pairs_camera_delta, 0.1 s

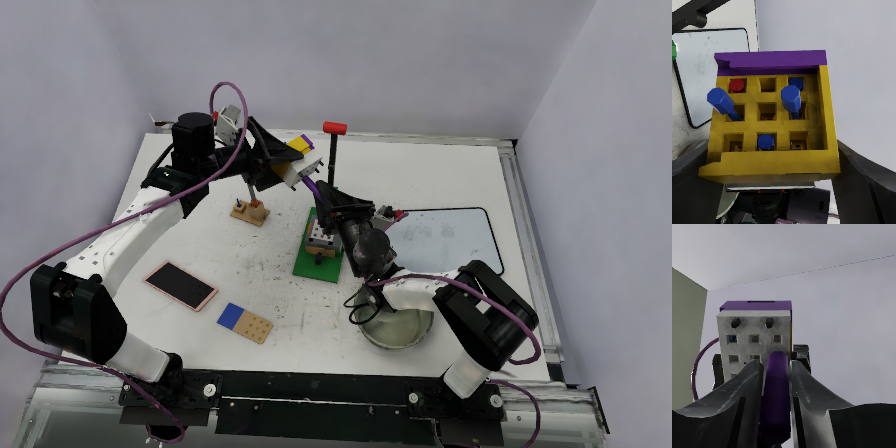R -30 -72 840, -32 -88 35, -39 46 80, 15. L -93 -121 812, 80 -29 53, 37 -45 -81, 67. Camera 935, 1 -54 -84

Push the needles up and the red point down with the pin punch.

R: position x=-4 y=-3 z=+1 rotation rx=+0.0 ry=+0.3 rz=-0.5 grip=-15 | L: position x=+0 y=-1 z=-1 rotation rx=+0.2 ry=+0.5 rz=+0.5 grip=-41
